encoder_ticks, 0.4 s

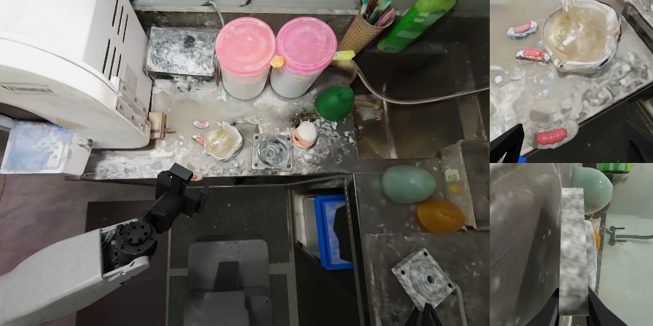R joints 55 7 -44 121 64 23 -1, 169 -550 69, 91 -32 -26, 25 -7 97, 20. L joints 49 51 -83 -116 84 24 -42, 527 56 74, 63 -34 -70, -48 -88 -1, 82. Torso joints -204. Base. Head -8 48. Camera 483 -61 589, 16 -5 -99, -3 -100 4
2672,2124,1542,3421,2775,2305,2032,20,2604,2628,1105,728,3001,2324,1570,82,-204,0,0,2048,1958,2597

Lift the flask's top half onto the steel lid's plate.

2656,2139,1536,3410,2780,2321,2008,0,2572,2642,1117,715,3004,2303,1538,83,-204,0,0,2048,1958,2597
